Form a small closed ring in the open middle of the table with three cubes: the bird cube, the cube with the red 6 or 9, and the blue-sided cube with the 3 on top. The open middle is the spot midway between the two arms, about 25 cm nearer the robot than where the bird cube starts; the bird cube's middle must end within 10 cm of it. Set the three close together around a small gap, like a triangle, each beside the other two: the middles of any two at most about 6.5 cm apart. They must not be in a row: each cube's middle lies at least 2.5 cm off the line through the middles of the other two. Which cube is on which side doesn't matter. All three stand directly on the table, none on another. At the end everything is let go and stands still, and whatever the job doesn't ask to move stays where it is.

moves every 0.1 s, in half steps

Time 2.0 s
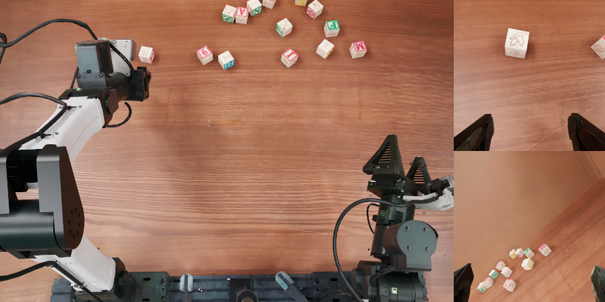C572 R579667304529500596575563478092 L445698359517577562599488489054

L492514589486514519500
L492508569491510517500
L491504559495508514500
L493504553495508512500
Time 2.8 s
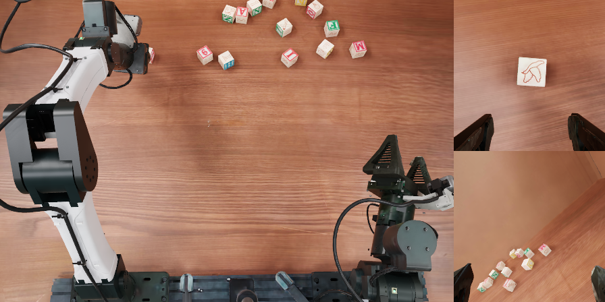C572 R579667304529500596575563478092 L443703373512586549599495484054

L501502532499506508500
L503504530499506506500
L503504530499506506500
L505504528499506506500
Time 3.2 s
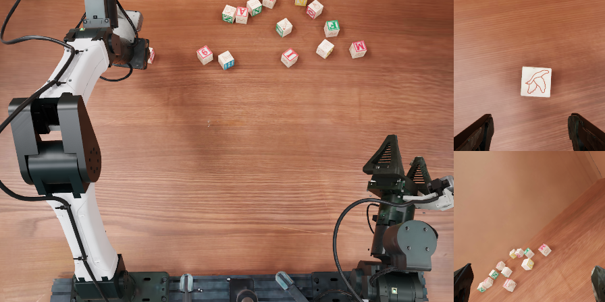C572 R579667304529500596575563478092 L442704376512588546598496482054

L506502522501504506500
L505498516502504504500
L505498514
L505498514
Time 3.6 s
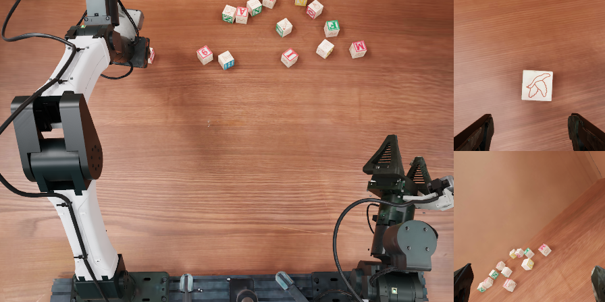C572 R579667304529500596575563478092 L442704377511588546598497482054

L505498514
L505500510
L504500504
L502500502
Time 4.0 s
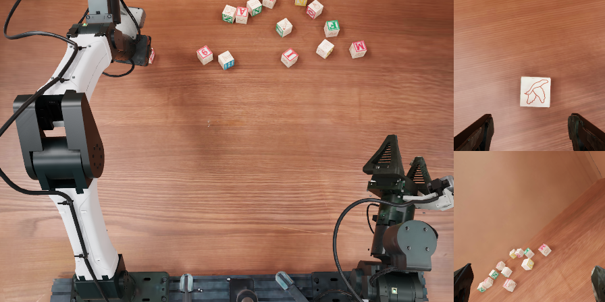C572 R579667304529500596575563478092 L443704378511588547598498480054

hold
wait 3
L507520505500502500500
L513536511500506500500
L513540511
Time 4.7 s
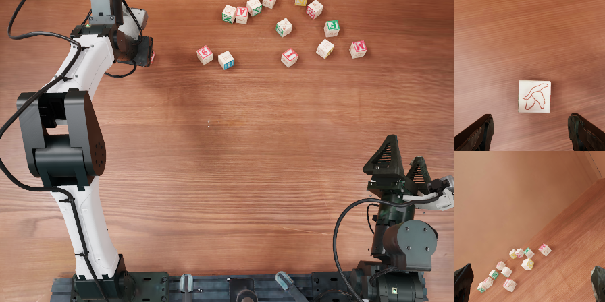C572 R579667304529500596575563478092 L444708379511588546598498479054

L511536513
L506524518
L504516520
L504514518
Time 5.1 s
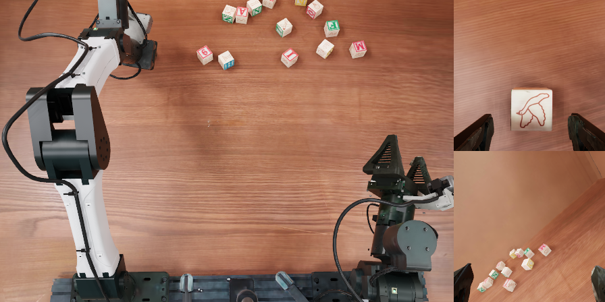C572 R579667304529500596575563478092 L445713381512589545598498478054

L503512514
L503512514
L503510514
L503512514
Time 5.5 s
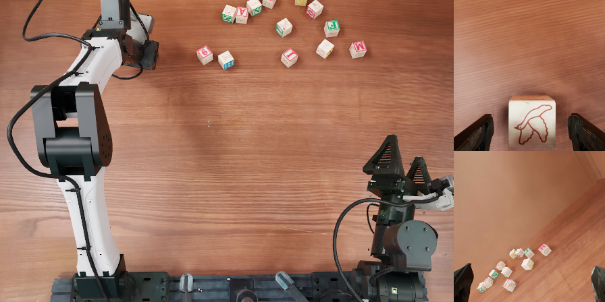C572 R579667304529500596575563478092 L445716382512588545598498478054

L503508512
L503504510
L501500508
L501496506
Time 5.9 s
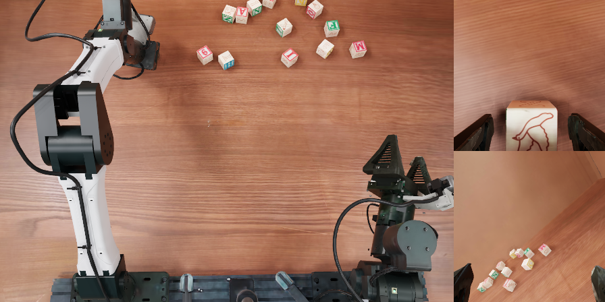C572 R579667304529500596575563478092 L445717383512589545597498478054

L501496506
L501496506
L501496506
L500498504
hold
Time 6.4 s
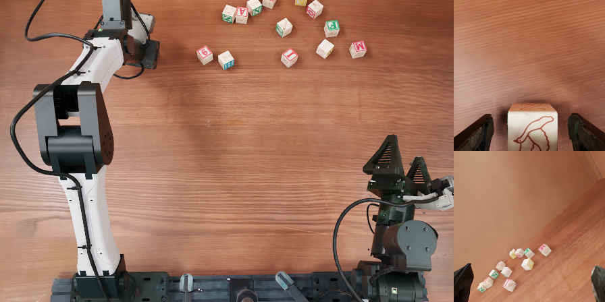C572 R579667304529500596575563478092 L445716383512588546597499478054

hold
hold
hold
L500500500500500500464
L500500498500500500464
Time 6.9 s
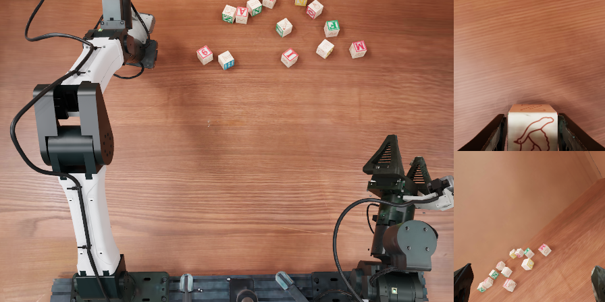C572 R579667304529500596575563478092 L445716383512588546597499478032

L500500500500500500483
L500500498500500500490
L500502498498500500490
L500500498498500500490
L500470498
L500440498
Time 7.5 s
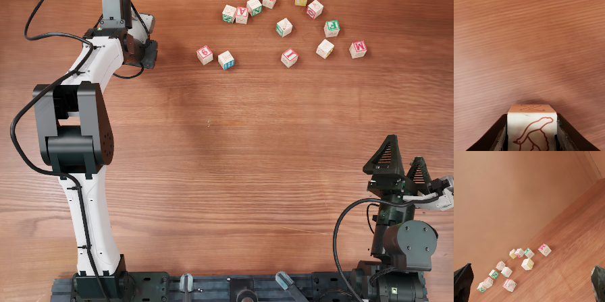C572 R579667304529500596575563478092 L445716382512589544597498478029

L506398497
L512362499508504499490
L531364483512506501490
L548370474518508500490
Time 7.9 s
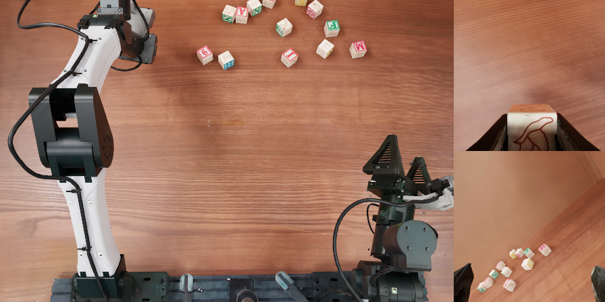C572 R579667304529500596575563478092 L448706380512590541597498476029

L558394453516508501490
L563436436510508499490
L558468429504506500490
L553480425502506498490
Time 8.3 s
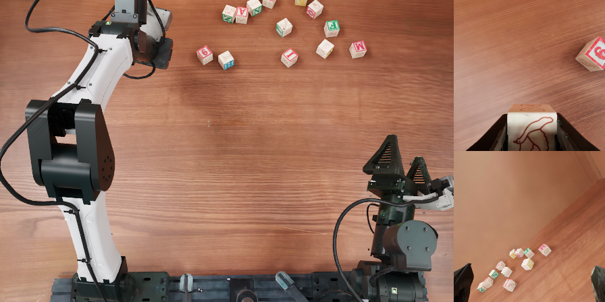C572 R579667304529500596575563478092 L459699371515589543595498469029

L533476447
L534468449504502500490
L539466446506502499490
L552470433506504499490
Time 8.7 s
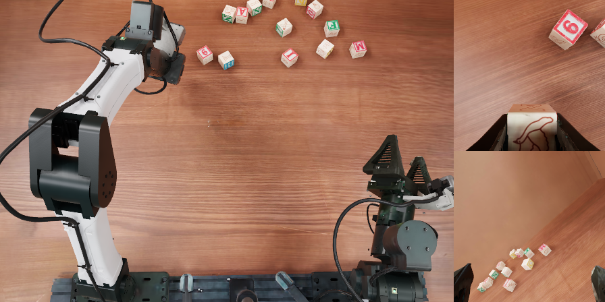C572 R579667304529500596575563478092 L466700363516589542594499466029

L540470450506502497490
L536472449506502497490
L535476445506502499490
L546478432504504500490
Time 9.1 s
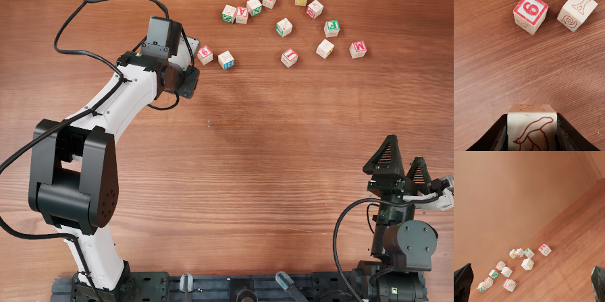C572 R579667304529500596575563478092 L474700354518589541593499463029

L538474450506502497490
L536474451506502497490
L535478445
L546482432504502500490
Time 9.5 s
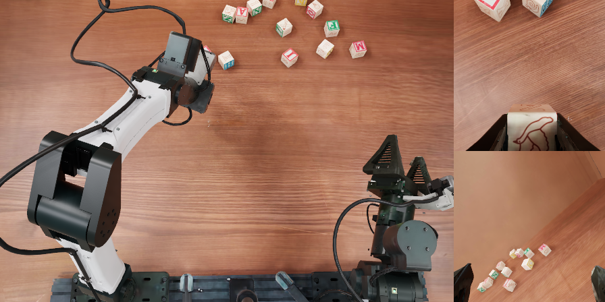C572 R579667304529500596575563478092 L482700346519589541591499459029

L536480449
L532482451506502497490
L531486447
L544490432504502498490
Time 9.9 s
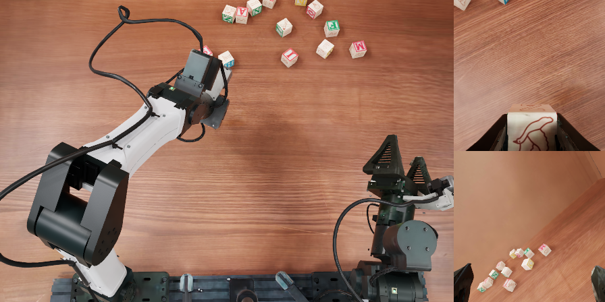C572 R579667304529500596575563478092 L490701338521589541590499456029

L532488449
L524504458504500498490
L519520462506500497490
L520532454502502500490
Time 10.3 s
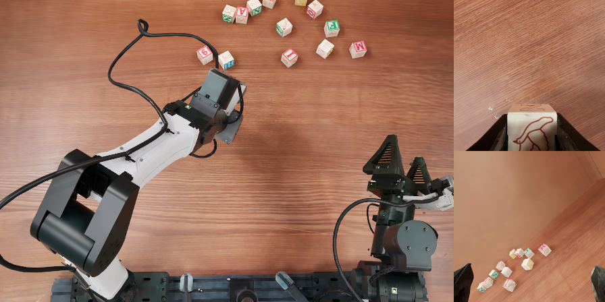C572 R579667304529500596575563478092 L497704332523588541588499453029

L514524459
L502526476
L493532487
L487540487
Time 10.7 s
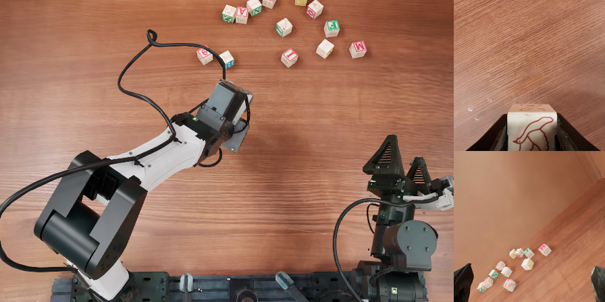C572 R579667304529500596575563478092 L500707330525587543588498452029

L484546483496498504490
L484544483494498505490
L486536483496498504490
L487532485496498504490
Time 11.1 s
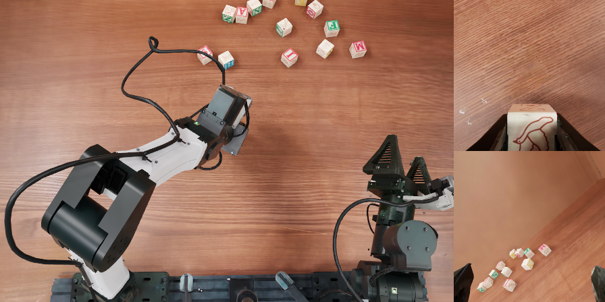C572 R579667304529500596575563478092 L500712329525587543588499452029

L486532483496498504490
L487532485496498504490
L488530483494498505490
L488524483494498505490
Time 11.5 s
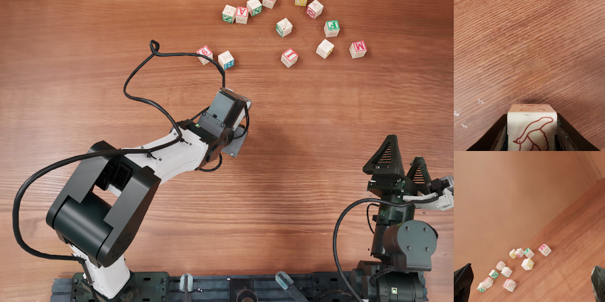C572 R579667304529500596575563478092 L500714329525587543588499452029

L489518485
L489514485
L489512487
L489512485
L489512487
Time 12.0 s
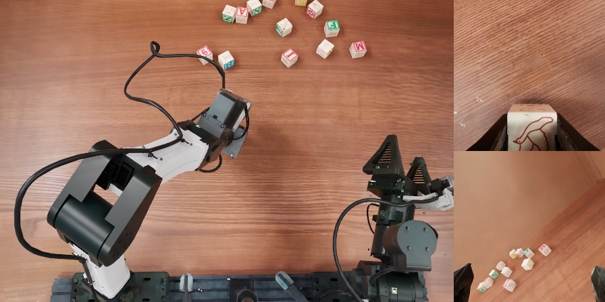C572 R579667304529500596575563478092 L499715329524588542588499452029

L491510489
L493504495
L498502496
hold
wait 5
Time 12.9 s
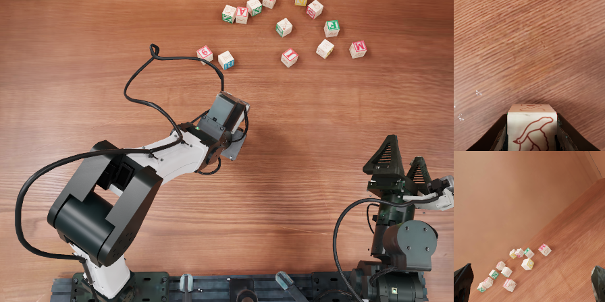C572 R579667304529500596575563478092 L499716328523588542588499453029

hold
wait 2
L498500498500500500536
L498500498500500500536
L502494504502500500521
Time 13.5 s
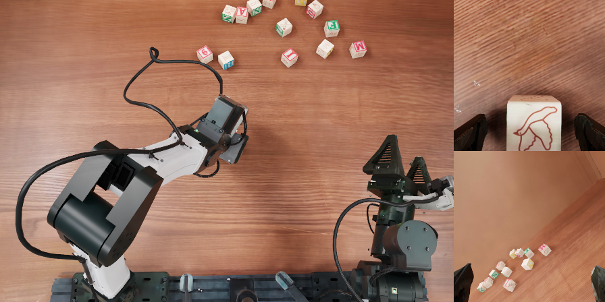C572 R579667304529500596575563478092 L497718326522589540588500453064

L507488509
L507488509
L507488509
L514462523
L521438534
L520396540507504493500
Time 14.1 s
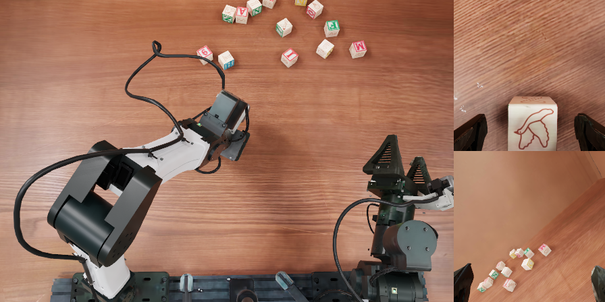C572 R579667304529500596575563478092 L498714327520590538588500453064

L512368539511510491500
L493384555513516489500
L481412578517520486500
L463448584511522489500
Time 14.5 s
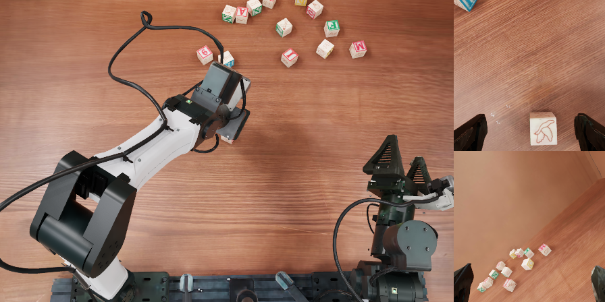C572 R579667304529500596575563478092 L497699336525587543586500449064

L461478578507526491500
L469492579505532491500
L469510579503532492500
L469520577503534492500
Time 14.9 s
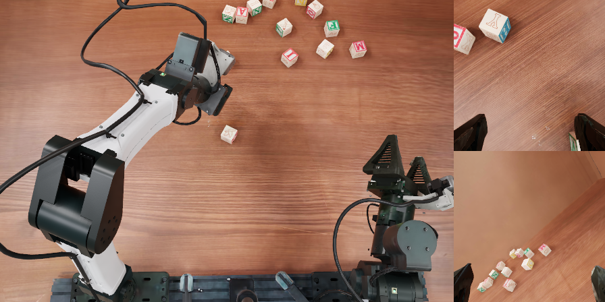C572 R579667304529500596575563478092 L489696349532584543581500441064

L471520577503534492500
L473518579505534491500
L473518581505532490500
L473518579505532490500
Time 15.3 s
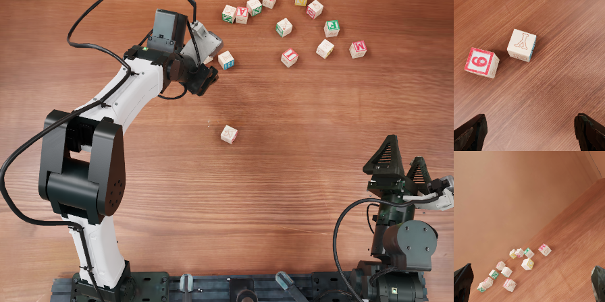C572 R579667304529500596575563478092 L484699362539583540573499431064

L474520571505530490500
L483516554505526490500
L486516543505522491500
L489514539505520491500
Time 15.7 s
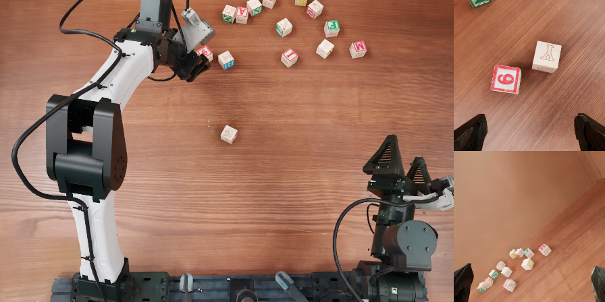C572 R579667304529500596575563478092 L480701371545581538566499424064

L487514537503516492500
L485516531501514492500
L486516525501512492500
L488516523501510492500
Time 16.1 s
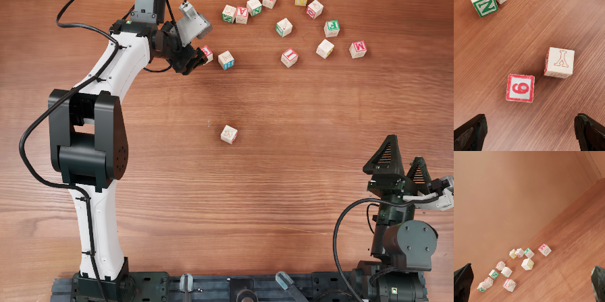C572 R579667304529500596575563478092 L479701376547580537562500421064

L490516521501510492500
L488516521499508492500
L486516519499508492500
L487516517499508492500
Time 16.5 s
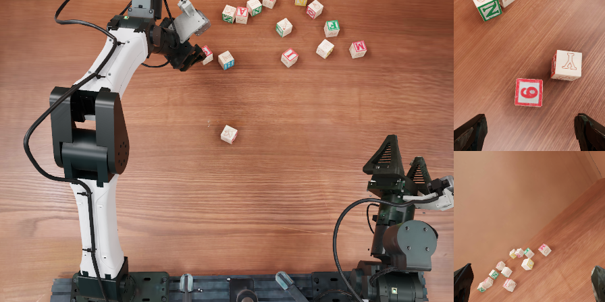C572 R579667304529500596575563478092 L478702378549579536560500420064

L491516513499506492500
L493514509499504494500
L494514505499504494500
L494514505497504494500
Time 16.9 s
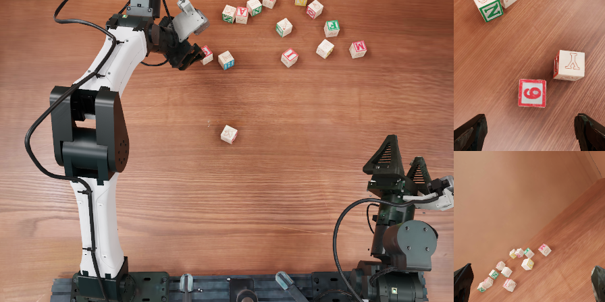C572 R579667304529500596575563478092 L478702379550579536559500419064

L494514505497504494500
L492512505497502494500
L494508503
hold
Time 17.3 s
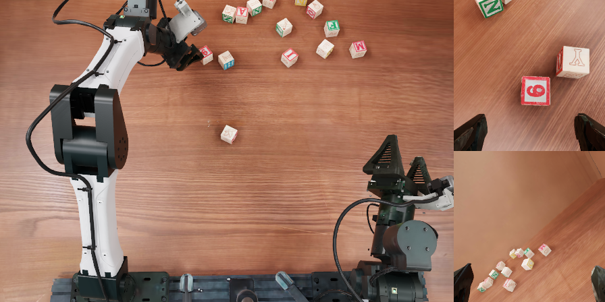C572 R579667304529500596575563478092 L476704379552578535558498419064

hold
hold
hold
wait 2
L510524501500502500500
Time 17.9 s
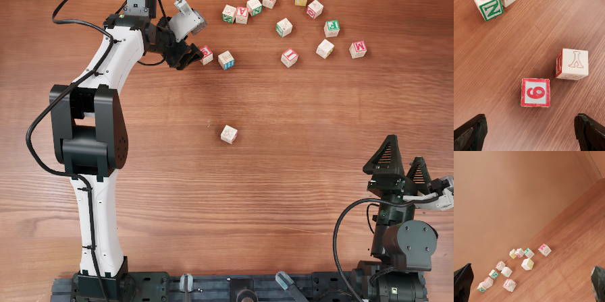C572 R579667304529500596575563478092 L477704380553578535558497418064

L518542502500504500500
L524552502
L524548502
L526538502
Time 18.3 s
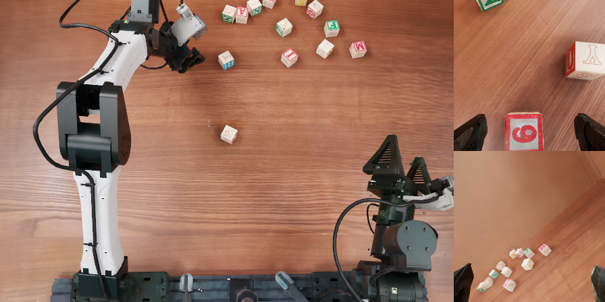C572 R579667304529500596575563478092 L477710381553578534557497418064

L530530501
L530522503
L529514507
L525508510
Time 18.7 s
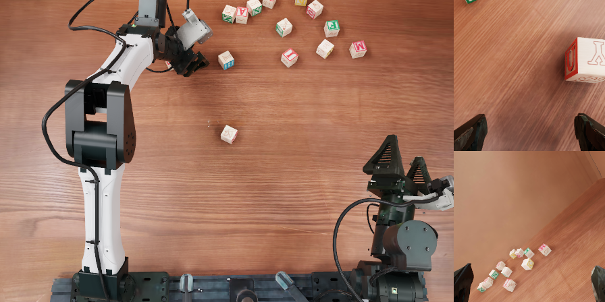C572 R579667304529500596575563478092 L480715381553578533556497417064

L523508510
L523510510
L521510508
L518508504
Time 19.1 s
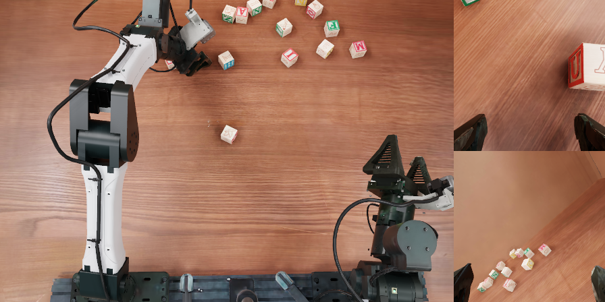C572 R579667304529500596575563478092 L481716382554578533556496417064

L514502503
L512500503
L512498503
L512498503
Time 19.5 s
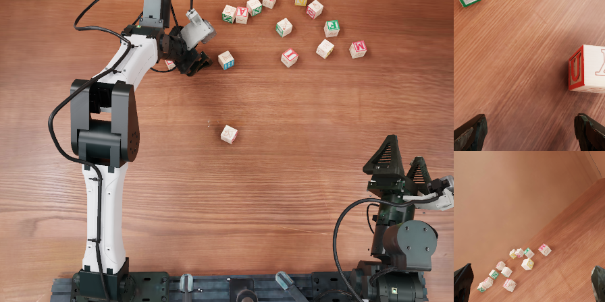C572 R579667304529500596575563478092 L482717383554578533556497417064

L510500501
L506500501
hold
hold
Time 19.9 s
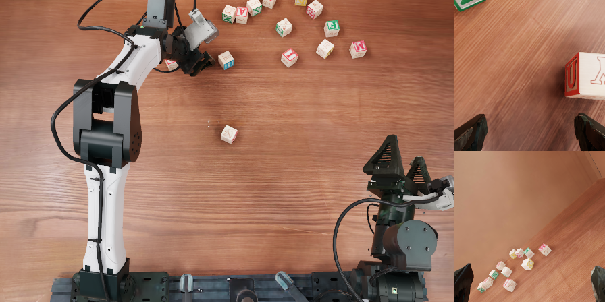C572 R579667304529500596575563478092 L483717383553578534556497417064

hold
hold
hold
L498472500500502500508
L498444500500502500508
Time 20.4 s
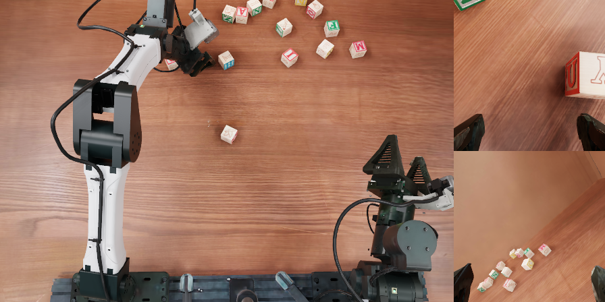C572 R579667304529500596575563478092 L483716382553578533557496418069

L492408499502504500500
L484380499506506497500
L458390498512512495500
L435402496519518492500
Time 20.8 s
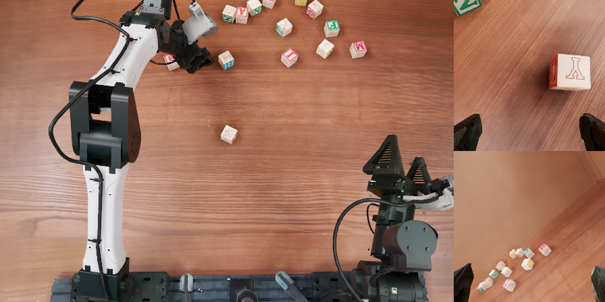C572 R579667304529500596575563478092 L482709380553580527554493416071

L419418491519518490500
L406438484517518488500
L415458473513520489500
L433468468511522489500
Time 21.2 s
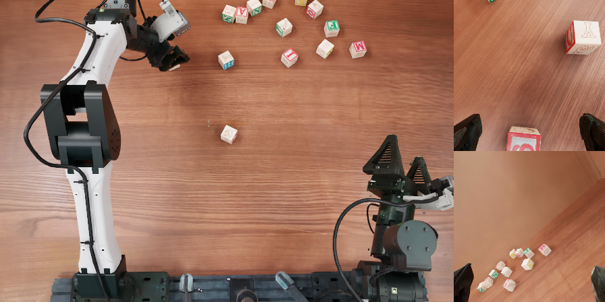C572 R579667304529500596575563478092 L467706380557577528549495413071

L455468472511520491500
L464466475511520491500
L470470475509518491500
L468470481509514491500
